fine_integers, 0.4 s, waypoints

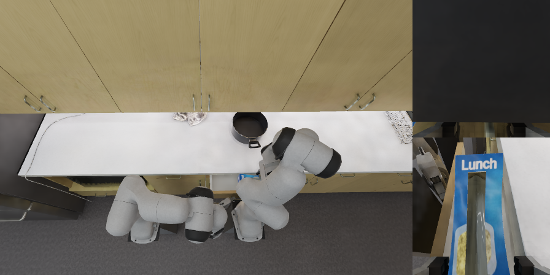R 198 -389 23, 0 50 -87, 100 0 0, 58. L 99 -236 -112, 48 -88 0, 0 0 -100, 40. Camera -160 -46 1230, 48 -1 -88, -1 -100 1
19845,-38860,2345,-19218,-19295,-5132,5839,9927,-23601,-11221,-5011,19418,-19411,4030

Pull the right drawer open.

19854,-38834,2271,-19202,-19285,-5132,2410,9934,-23619,-11213,-5016,19409,-19424,4048
